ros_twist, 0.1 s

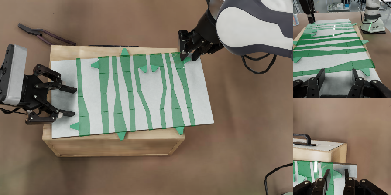R 406 -187 234, -3 23 -97, 10 -97 -23, 32. L 268 112 229, -1 -86 -51, -100 2 -1, 57. Camera 0 1 917, 38 -10 -92, -2 -100 10

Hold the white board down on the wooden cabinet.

right_twist: {linear: {x: 0.000, y: 0.000, z: 0.000}, angular: {x: 0.00, y: 0.00, z: 0.00}}
right_gripper: {position: 0.031}
left_twist: {linear: {x: 0.002, y: -0.001, z: -0.005}, angular: {x: 0.00, y: 0.00, z: 0.00}}
left_gripper: {position: 0.056}
